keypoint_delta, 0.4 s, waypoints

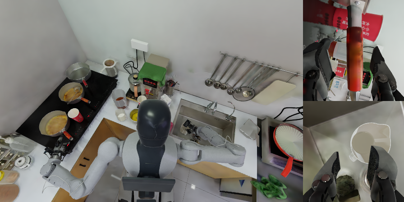R 392 1317 460, -40 80 45, 66 -9 75, 40. L -677 1134 306, -1 17 99, -21 -96 16, 51. Camera 1314, 2 86 50, 100 -3 0

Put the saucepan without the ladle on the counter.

R500500500497500497503500503 L500508551500504500500494502
